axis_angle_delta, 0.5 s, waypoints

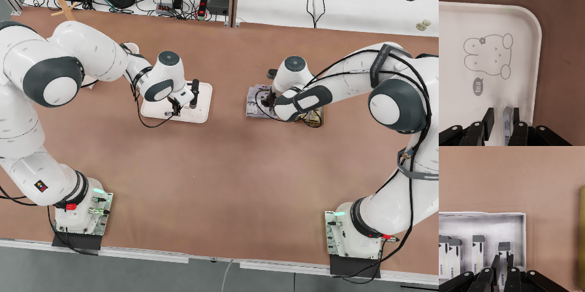R 469 -210 29, 13 -1 -99, -1 -100 1, 14. L 411 213 31, 1 5 -100, -100 -4 -1, 29. Camera -210 -8 1085, 41 2 -91, 9 -100 2

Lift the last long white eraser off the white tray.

right position: 1.1 0.7 -0.9; rotation: 0.10 -0.96 0.27 1.2; gripper: 0.0
left position: -0.3 0.5 -0.5; rotation: -0.44 -0.89 0.15 0.6; gripper: 2.8
